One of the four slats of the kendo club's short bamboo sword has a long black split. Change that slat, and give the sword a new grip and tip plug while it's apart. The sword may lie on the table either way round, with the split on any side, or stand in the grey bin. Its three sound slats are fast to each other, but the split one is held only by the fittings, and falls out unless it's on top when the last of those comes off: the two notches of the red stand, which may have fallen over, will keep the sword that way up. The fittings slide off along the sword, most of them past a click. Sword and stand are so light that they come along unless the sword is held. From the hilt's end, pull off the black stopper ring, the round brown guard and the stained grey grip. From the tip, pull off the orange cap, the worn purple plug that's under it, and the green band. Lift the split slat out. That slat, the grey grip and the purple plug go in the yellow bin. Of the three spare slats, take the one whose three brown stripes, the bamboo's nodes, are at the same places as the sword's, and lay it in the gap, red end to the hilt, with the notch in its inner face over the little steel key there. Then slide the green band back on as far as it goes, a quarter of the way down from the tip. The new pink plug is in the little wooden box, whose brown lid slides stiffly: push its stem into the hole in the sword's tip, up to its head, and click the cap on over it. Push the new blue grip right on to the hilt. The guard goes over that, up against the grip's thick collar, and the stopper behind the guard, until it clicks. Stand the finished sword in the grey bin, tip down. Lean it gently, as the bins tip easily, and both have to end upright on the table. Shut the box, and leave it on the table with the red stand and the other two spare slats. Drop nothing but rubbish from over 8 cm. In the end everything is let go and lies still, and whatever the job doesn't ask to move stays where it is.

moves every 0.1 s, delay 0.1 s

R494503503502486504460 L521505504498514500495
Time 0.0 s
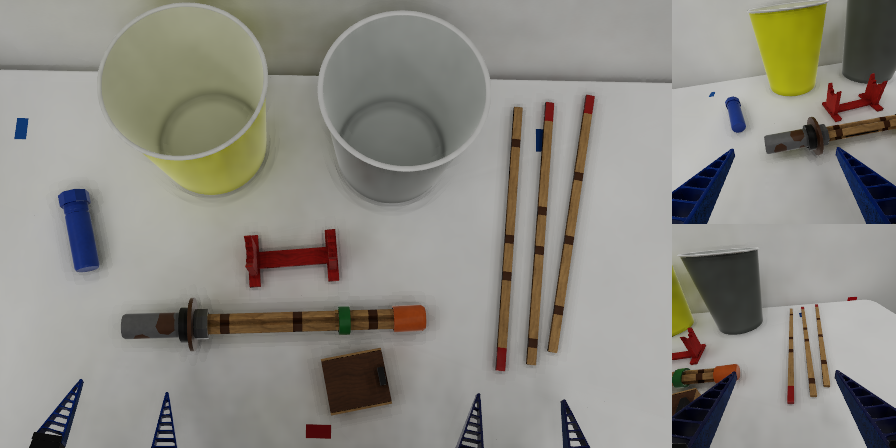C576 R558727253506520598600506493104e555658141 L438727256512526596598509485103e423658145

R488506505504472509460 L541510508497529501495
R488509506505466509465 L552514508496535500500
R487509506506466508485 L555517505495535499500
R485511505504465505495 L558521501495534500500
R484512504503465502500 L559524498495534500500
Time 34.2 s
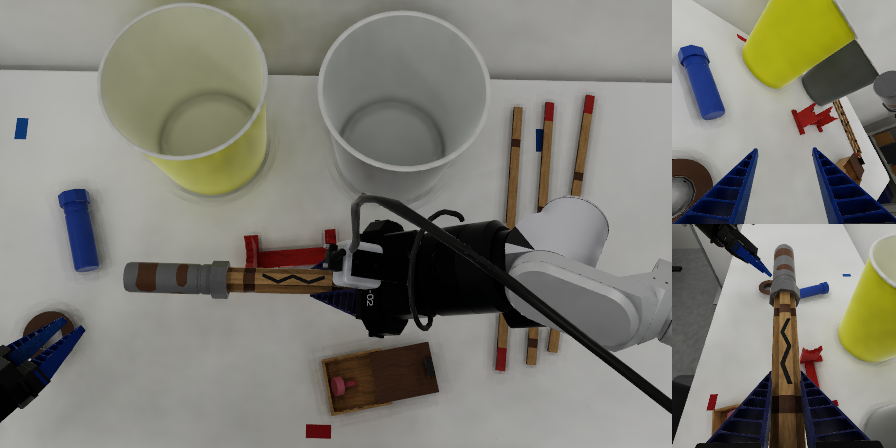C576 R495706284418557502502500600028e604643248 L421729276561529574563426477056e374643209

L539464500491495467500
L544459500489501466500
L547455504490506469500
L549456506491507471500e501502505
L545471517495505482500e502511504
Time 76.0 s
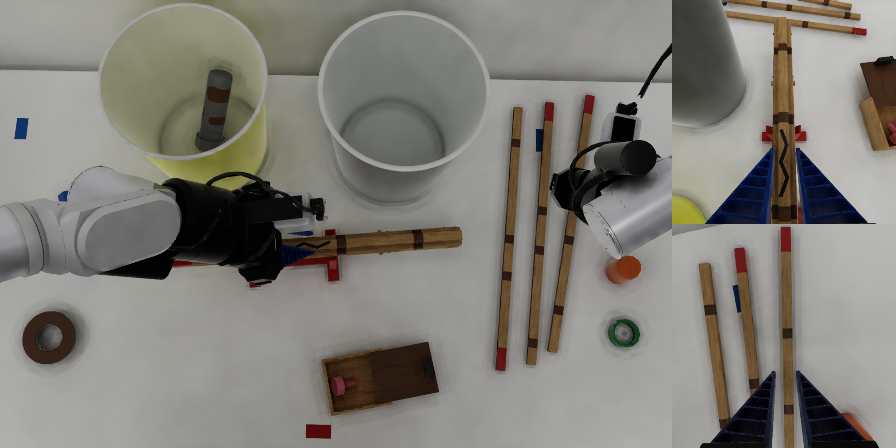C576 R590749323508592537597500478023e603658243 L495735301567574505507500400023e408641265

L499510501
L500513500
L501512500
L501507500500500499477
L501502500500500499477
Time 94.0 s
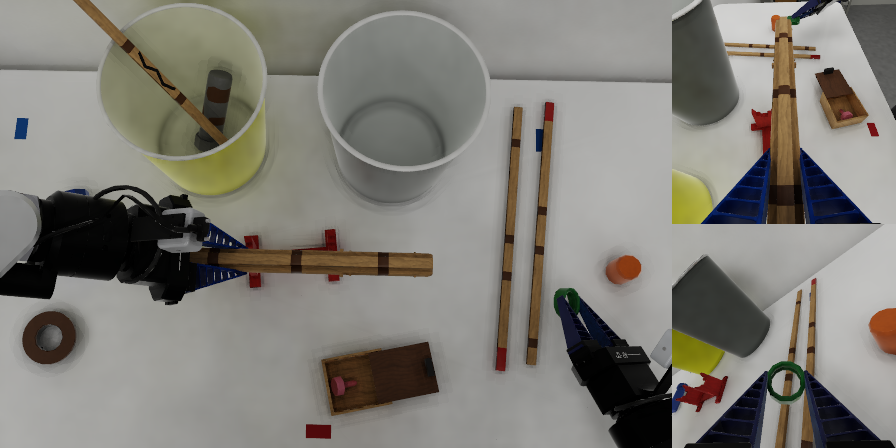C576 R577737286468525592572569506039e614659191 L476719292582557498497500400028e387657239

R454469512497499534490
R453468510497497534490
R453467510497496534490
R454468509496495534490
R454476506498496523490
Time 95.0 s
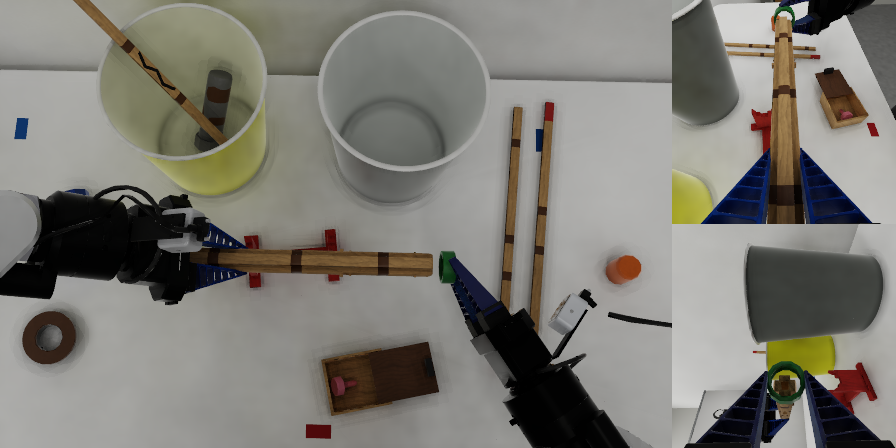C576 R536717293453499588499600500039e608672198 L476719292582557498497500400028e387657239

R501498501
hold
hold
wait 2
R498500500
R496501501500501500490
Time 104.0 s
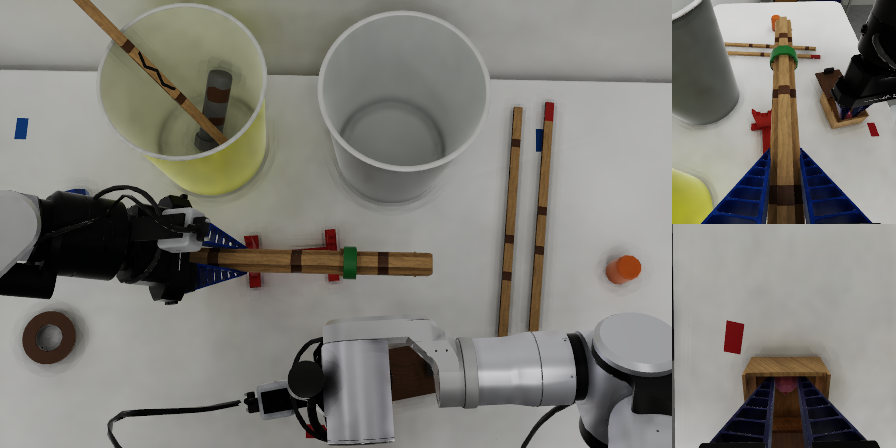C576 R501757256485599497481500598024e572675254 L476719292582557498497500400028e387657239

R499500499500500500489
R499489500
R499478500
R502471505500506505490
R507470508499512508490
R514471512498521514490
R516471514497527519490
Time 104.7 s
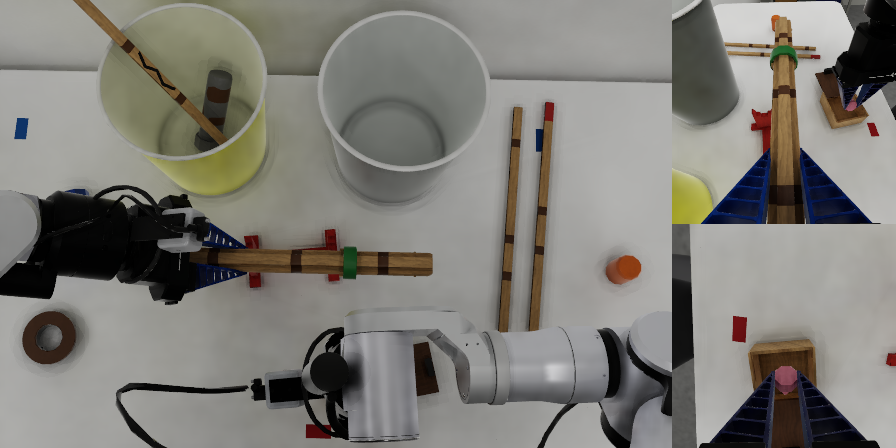C576 R504746258477597498493500600024e580671252 L476719292582557498497500400028e387657239

R521473515497530519490
R519472516497530519490
R519475515496529519490
R519477515495529519490
R519482514494529520490
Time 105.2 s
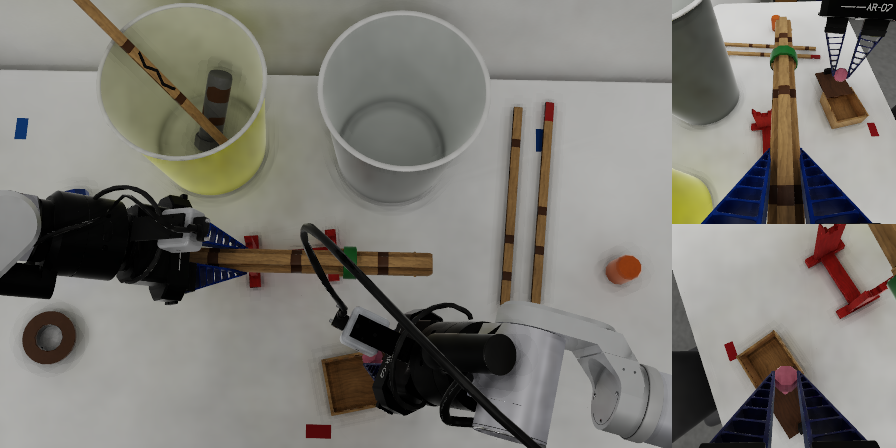C576 R513732266448584514543513589024e606664232 L476719292582557498497500400028e387657239

R519485514494529520490
R519490512493529519490
R517492511492529519490
R517497510491528520490
R517500509491527520490
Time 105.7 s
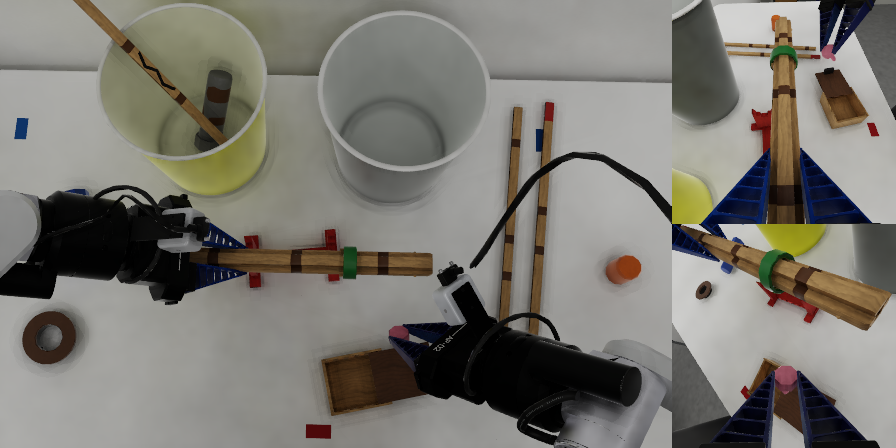C576 R521725273433564537572544554024e616657210 L476719292582557498497500400028e387657239

R518502509490528520490
R517502509490528521490
R517502510490527521490
R518502511491527521490
R521499513495527522490
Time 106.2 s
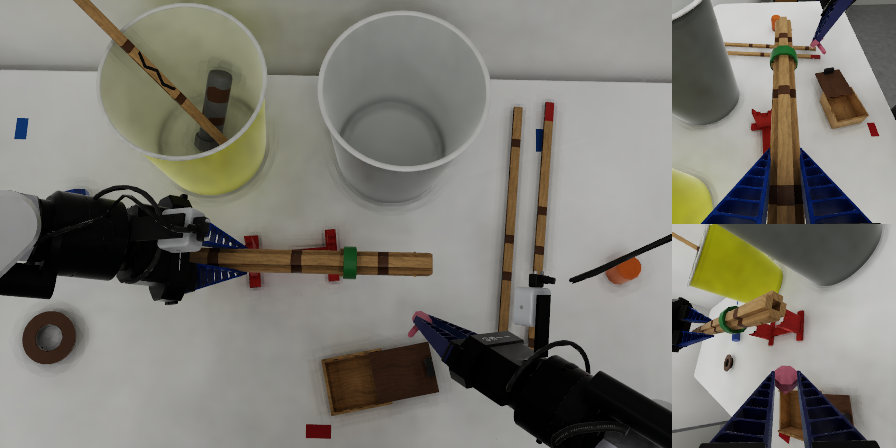C576 R529725278436546561564576510024e615658194 L476719292582557498497500400028e387657239

R523497514497527523490
R527496515501525523490
R529492519505524524490
R531490520508523523490
R532488522510524523490
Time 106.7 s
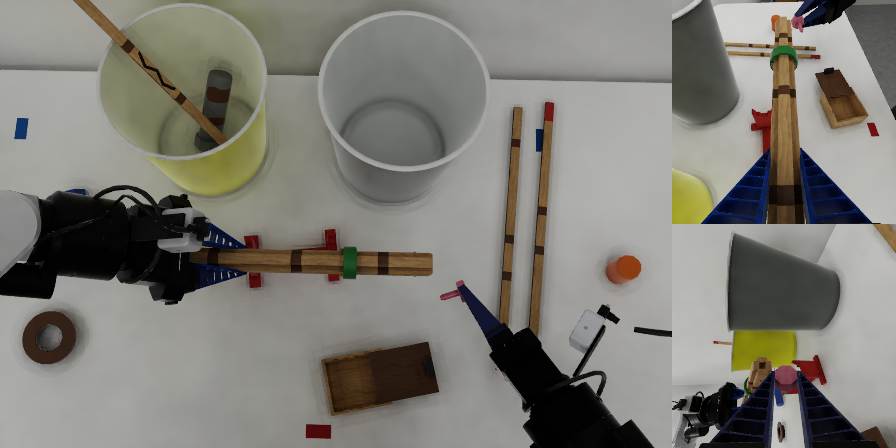C576 R543721287456519588524597491024e612663190 L476719292582557498497500400028e387657239

R512491518509519518490
R491494512507513513490
R480495507504506507490
R480499503
R488500501
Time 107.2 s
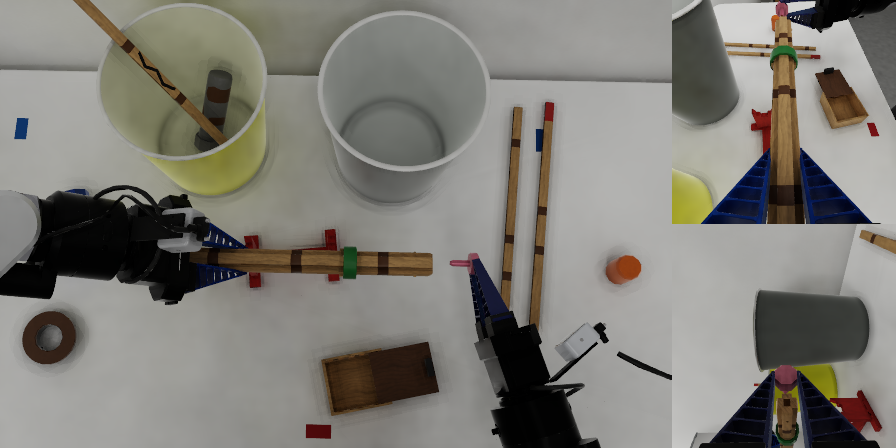C576 R544717293477499597499600501024e601677186 L476719292582557498497500400028e387657239

R496499500
hold
hold
R497500499500499499490
R495500498
R494500498500499499490
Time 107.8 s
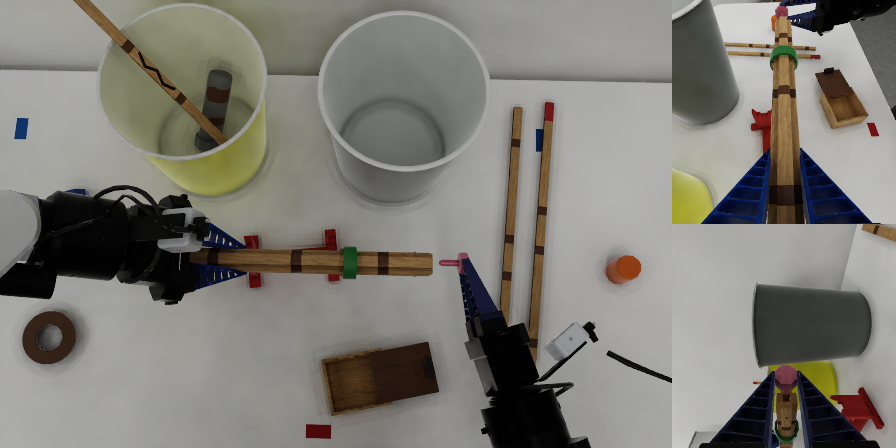C576 R541717293477499597499600501024e599679186 L476719292582557498497500400028e387657239

R493500499
R494500499
R494500499
R494500500
R494499500
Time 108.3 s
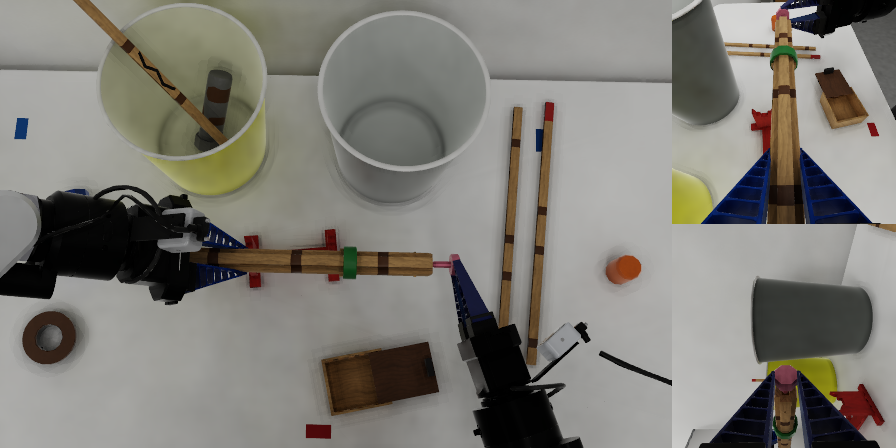C576 R538717293476499597500600501024e598679185 L476719292582557498497500400028e387657239

R497499500
hold
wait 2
R496500500
R493500500
R492500500
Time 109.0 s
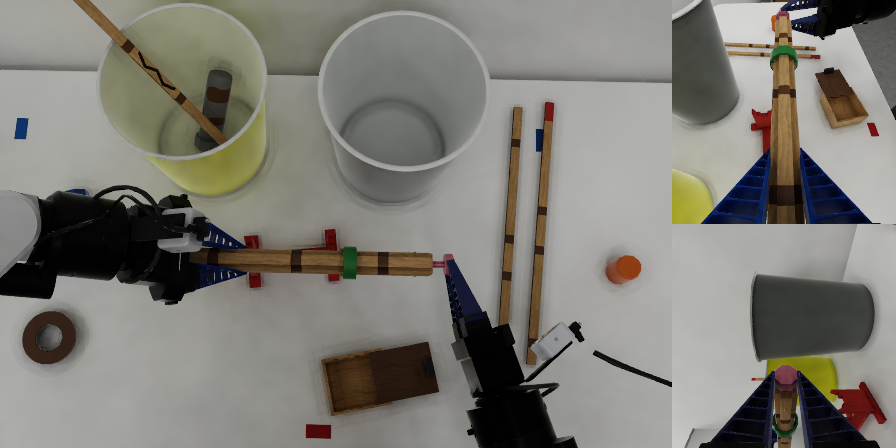C576 R536717293476499597500600501024e597680185 L476719292582557498497500400028e387657239

R496500500
R496500499
R495500500
R493500500
R494500500
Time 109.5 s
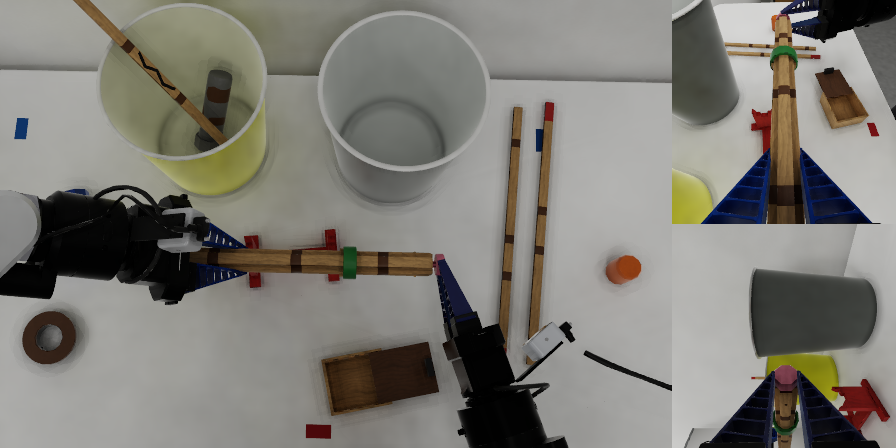C576 R534717293476499597500600501024e595682185 L476719292582557498497500400028e387657239

R496499500
R498500500
R498500500
R498500500
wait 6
R499499499500499500519
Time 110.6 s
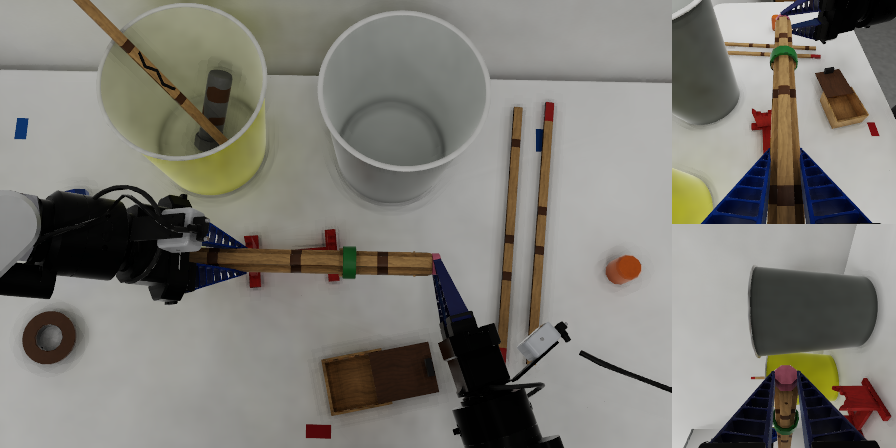C576 R533717293477499597500600501024e594683184 L476719292582557498497500400028e387657239

R499499499500499500519
R501500500500500500514
R503501501
R503500500
R502500500
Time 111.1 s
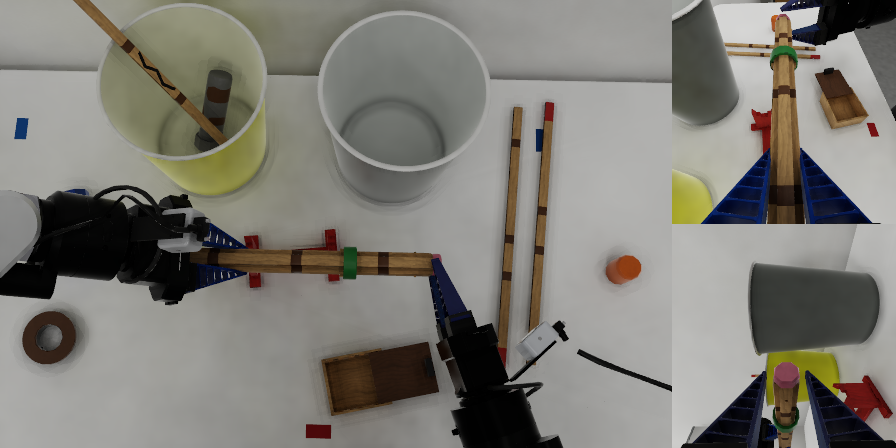C576 R532717293475499597500600501042e594682184 L476719292582557498497500400028e387657239

hold
R506500484
R510500468
R522511471500497489515
R534518483500495479515
R545521496501494471509
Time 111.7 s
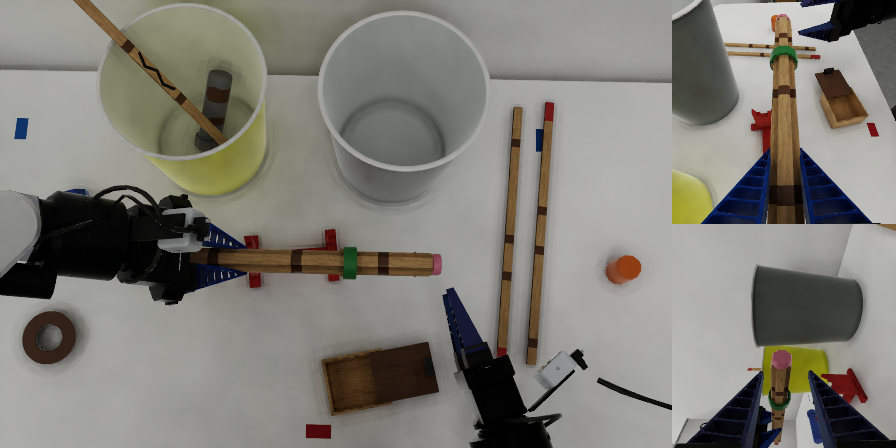C576 R539719284473501596510600501052e599676181 L476719292582557498497500400028e387657239

R546524501501493469500
R549524504501493468500
R550524504501493467500
R551523504500492467500
R552523504500493468500
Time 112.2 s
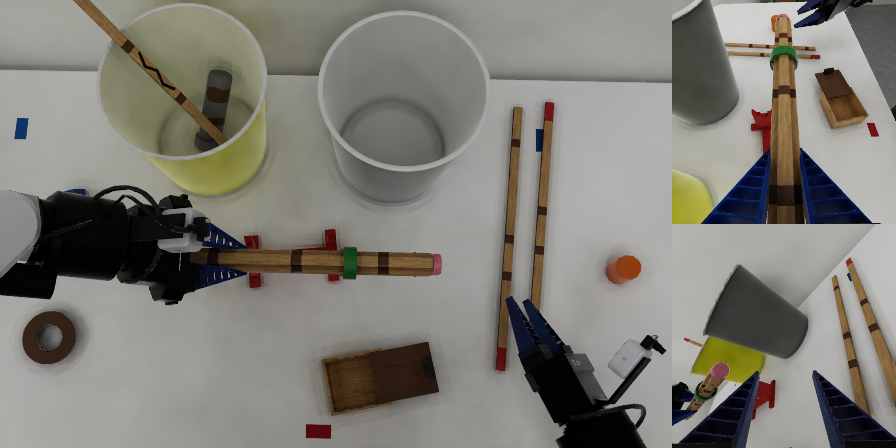C576 R563731284467518592561579506057e611663184 L476719292582557498497500400028e387657239

R554521505500493468500
R555521504499493468500
R557519505499493468500
R557519505499493468500
R558519506499493468500
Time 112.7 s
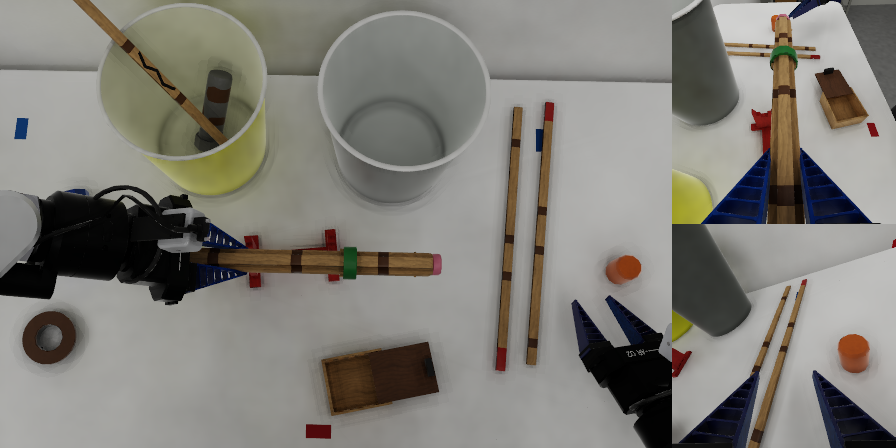C576 R590742285471539587593533516057e616654188 L476719292582557498497500400028e387657239

R558518506499493468500
R535510504500496481500
R511502502500499495500
hold
hold
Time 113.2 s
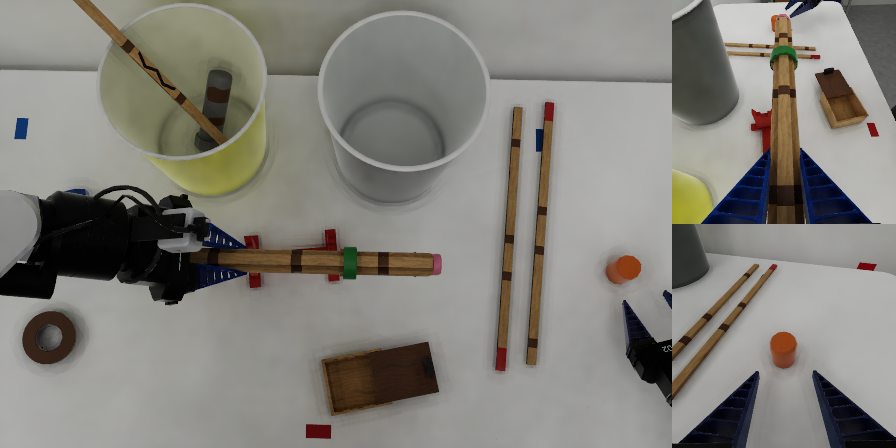C576 R608747286480549585597501523057e616654191 L476719292582557498497500400028e387657239

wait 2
R497507510
R494513520
R492515525
R492515525
R494512520
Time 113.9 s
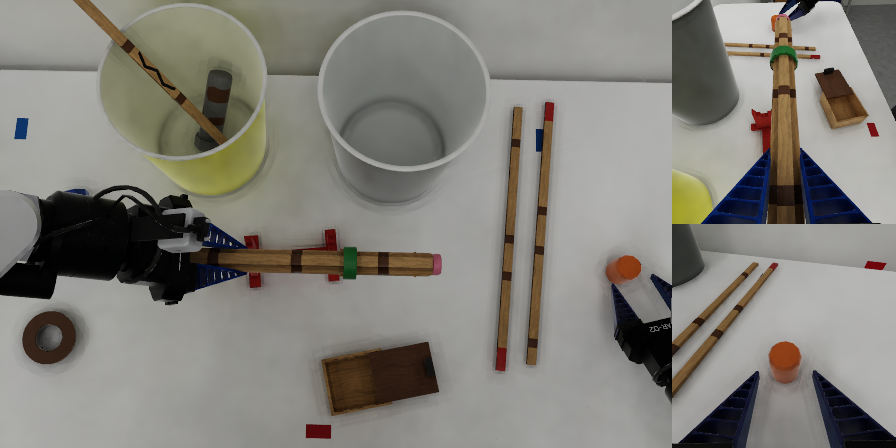C576 R606752294479549585597501523057e615659196 L476719292582557498497500400028e387657239

R496509514
R499506506500501500466
R499503502500501500466
R500501500500500500479
R500500499500500500488
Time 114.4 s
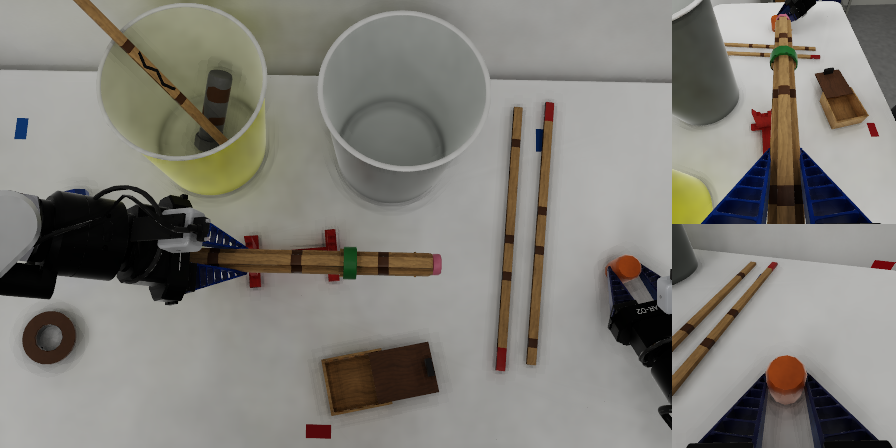C576 R604755299480549585597500523037e613664200 L476719292582557498497500400028e387657239

R500500499500500500488
R501500500500500500488
R499490500
R498480500500500501490
R478472498498502515490
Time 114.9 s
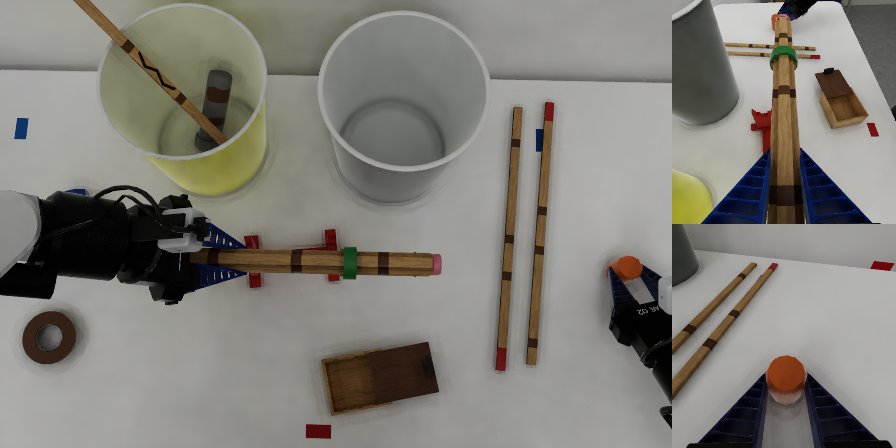C576 R604753299480549585597501523037e614662199 L476719292582557498497500400028e387657239

R457472496496504529490
R446474493496503533490
R447475493496503533490
R451475494496503533490
R453475494496503533490
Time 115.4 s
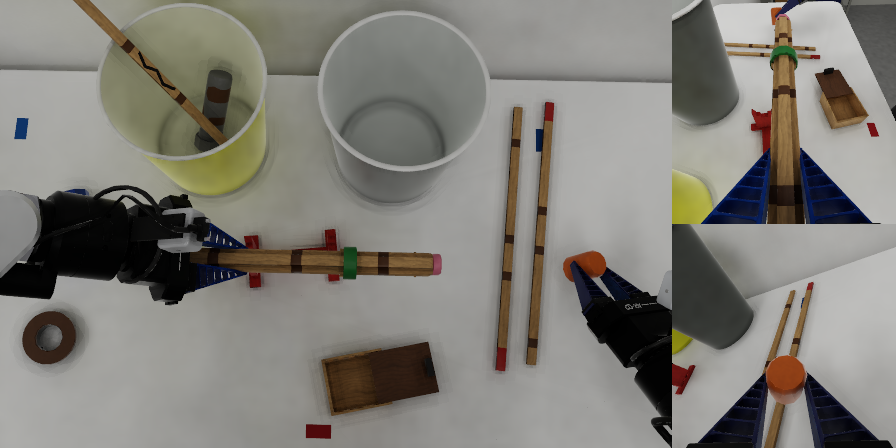C576 R583739297463538585585550515037e617655200 L476719292582557498497500400028e387657239

R458476494496503534490
R461475494496504534490
R465477494496504533490
R467476494496504534490
R469476494496504534490
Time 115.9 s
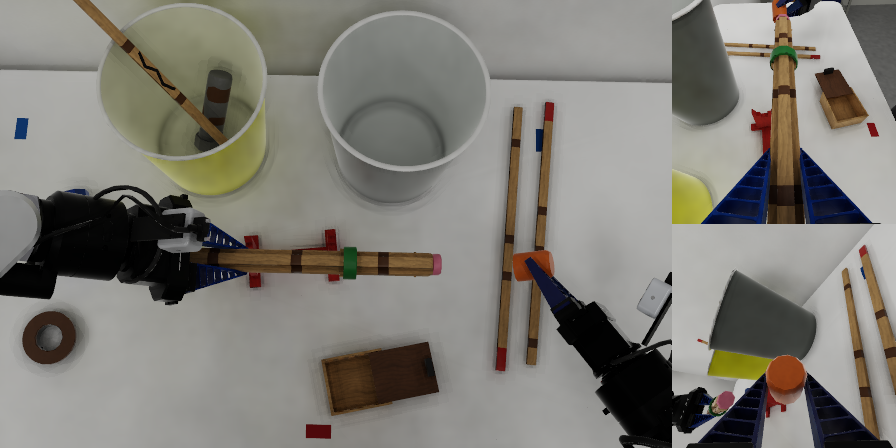C576 R563726295452516586540591505037e616658201 L476719292582557498497500400028e387657239

R471476494496504533490
R465483495498503524490
R459491496499501514490
R465495498499500507490
R476498499
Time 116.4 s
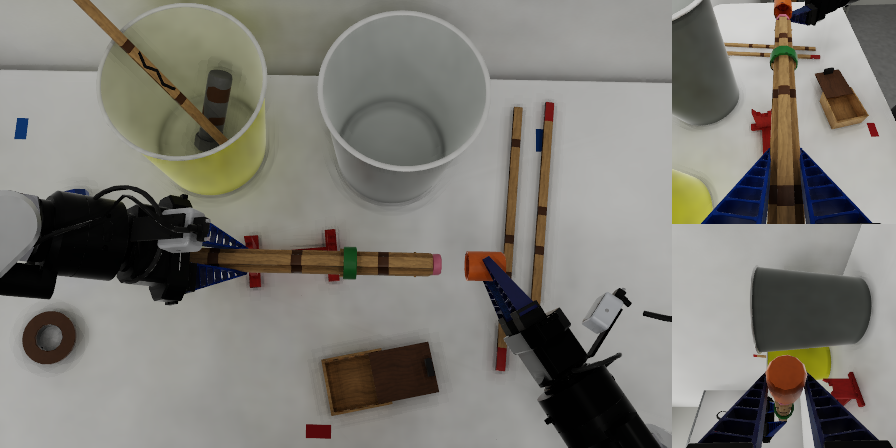C576 R546717293453499588500600501037e611667199 L476719292582557498497500400028e387657239

R488499500
R496499500
hold
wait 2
R497499501
R494499501
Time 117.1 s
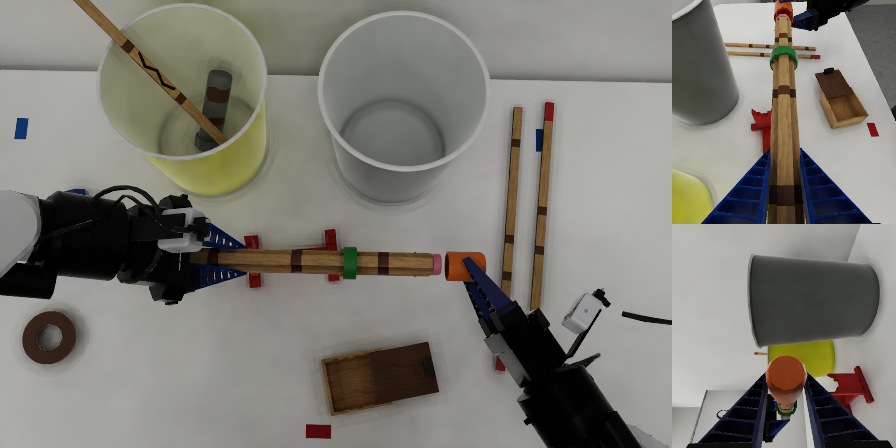C576 R541717293453499588499600501037e609670198 L476719292582557498497500400028e387657239

R493500500500501499490
R493500500
R493499500
R493499501
R495500500
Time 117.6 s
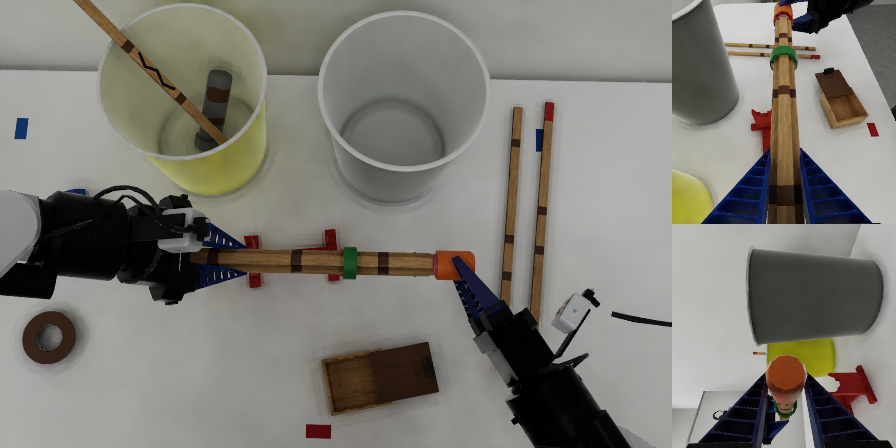C576 R538717294454499589500600501037e608672197 L476719292582557498497500400028e387657239

R495500500
R494500500
R493499500
R496500500
hold
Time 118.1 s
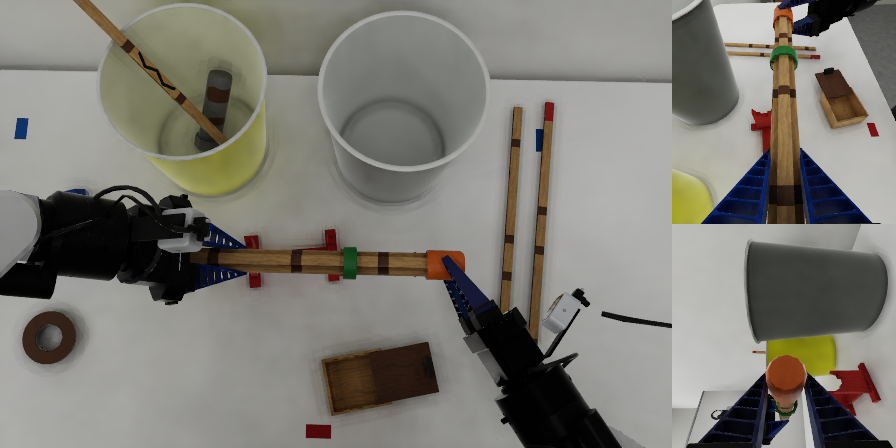C576 R535717294454499589500600501037e606674196 L476719292582557498497500400028e387657239

hold
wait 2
R496500500
R491500500
R490499500
R492499500
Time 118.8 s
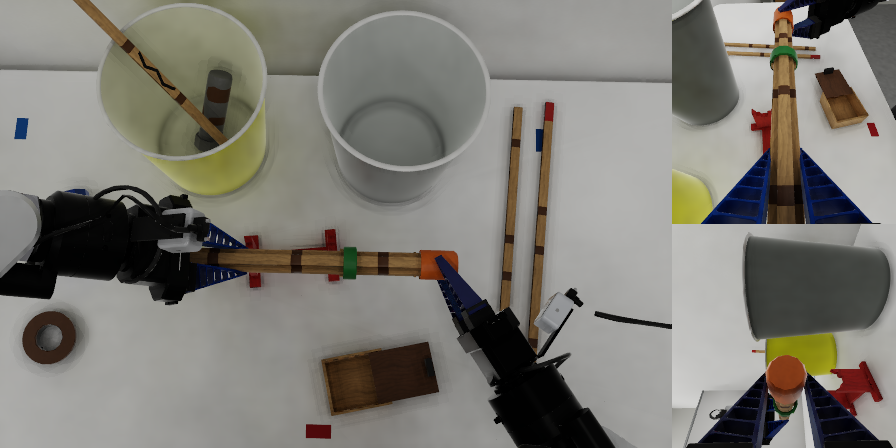C576 R532717294454499589500600501037e605675196 L476719292582557498497500400028e387657239

R494499500
R494499500
R492499500
R492499500
R494499500
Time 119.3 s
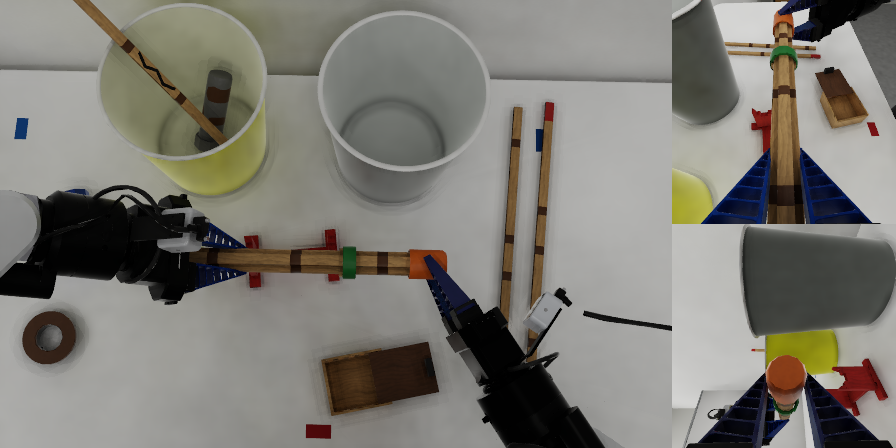C576 R529717294454499589500600501037e604677195 L476719292582557498497500400028e387657239

R498499500
R498499499
R498499499
R498499499
R498499499
R498499500
R498499500
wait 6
R498499500500500500518
R498499500500500500518
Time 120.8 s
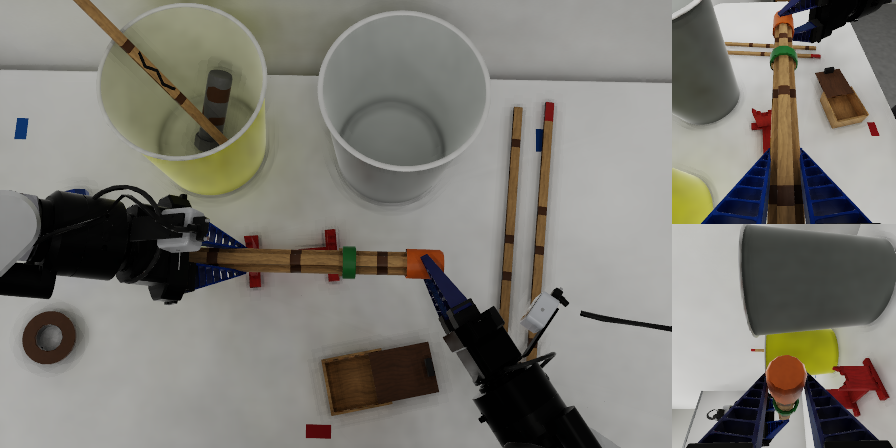C576 R528717294454499589500600501038e603677195 L476719292582557498497500400028e387657239

R500500500500500500513
R502501500
R502501500
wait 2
R510500484
R519500468
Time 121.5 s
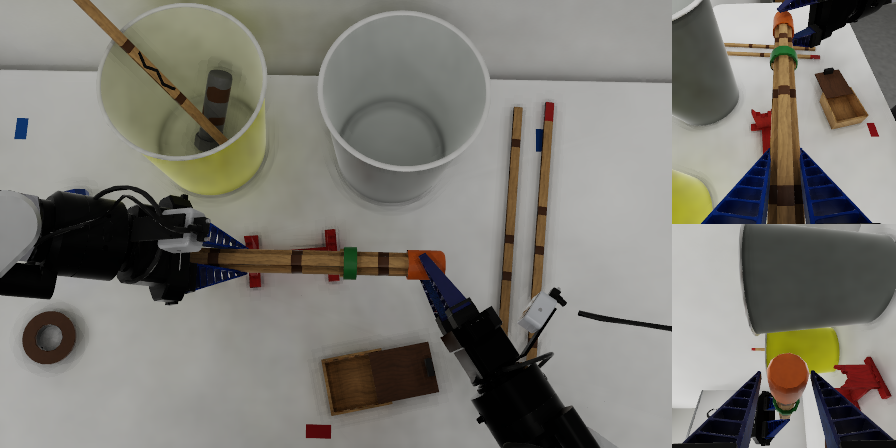C576 R529717293454499589500600501053e604676196 L476719292582557498497500400028e387657239

R509496468502488493500
R496489477505477486500
R490482487507472482500
R487483489506470482500
R487482491507470482500
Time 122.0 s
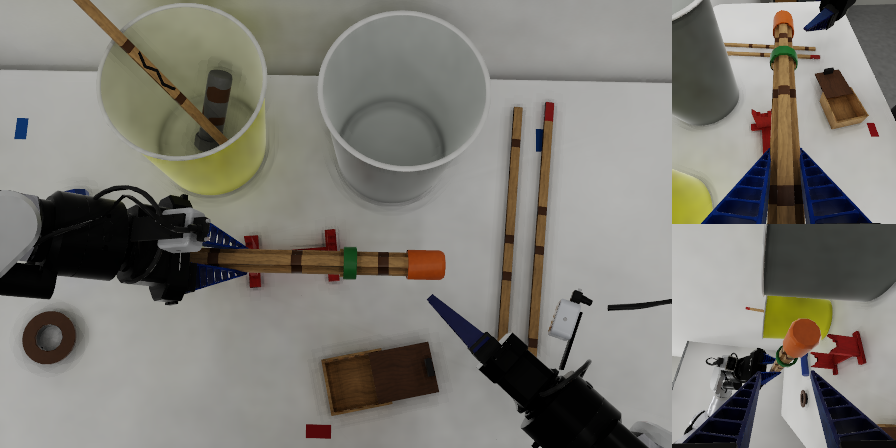C576 R529712281429506570518598510053e615658203 L476719292582557498497500400028e387657239

R487483491507470481500
R487482491508470481500
R487482492509471482500
R484483495511472482500
R481484497514472482500
